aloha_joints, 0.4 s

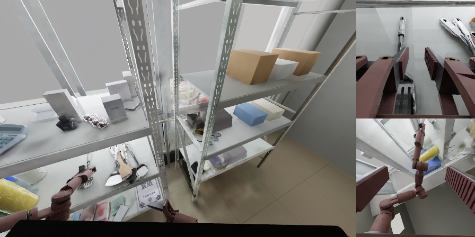R joints -118 108 58 -79 109 38 -20, 202 119 227, 27 96 -3, -52 12 -85, 81. L joints -64 -67 121 -101 51 59 -104, 477 580 70, 71 34 -61, 41 -91 -3, 26. Torso joints 406. Base. Camera 58 -1 811, 79 1 -61, 1 -100 0
[-1.108, -1.177, 2.113, -1.755, 0.886, 1.027, -1.818, 0.32, -2.052, 1.894, 1.013, -1.375, 1.903, 0.665, -0.343, 1.00, 0.406, 0.000, 0.000, 0.000]

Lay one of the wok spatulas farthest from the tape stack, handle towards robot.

[-1.242, -1.452, 2.185, -1.847, 0.841, 1.226, -1.467, 0.33, -2.052, 1.894, 1.013, -1.375, 1.903, 0.665, -0.343, 1.00, 0.406, 0.000, 0.000, 0.000]
